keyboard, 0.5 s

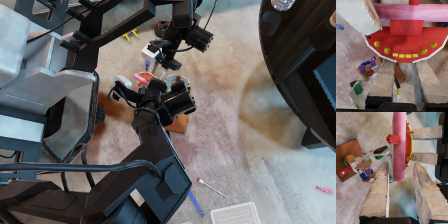R -46 613 295, -3 66 75, 43 -67 61, 27. L -45 651 345, -42 70 -58, -79 4 61, 24. Camera 987, 0 94 33, 100 0 0

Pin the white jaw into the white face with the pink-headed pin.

R> d1 r27 s31 j1 L> x24
